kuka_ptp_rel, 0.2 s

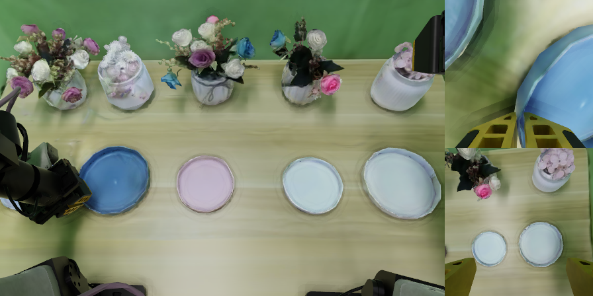R joints -13 76 94 -83 -5 -9, 269 -274 294, 44 0 -90, -3 -100 -2, 75. L joints 27 75 31 -44 15 -13, 180 276 18, 15 -20 -97, 62 -74 25, 4. Camera -5 -4 575, 47 3 -88, 3 -100 -1

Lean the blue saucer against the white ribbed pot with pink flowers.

R: PTP_REL {A1 3.46, A2 -5.82, A3 -7.14, A4 3.05, A5 -3.99, A6 6.59}
R: GRIP(58.1)
L: PTP_REL {A1 -0.14, A2 -0.26, A3 0.29, A4 -0.52, A5 0.00, A6 -0.14}
L: GRIP(0.0)
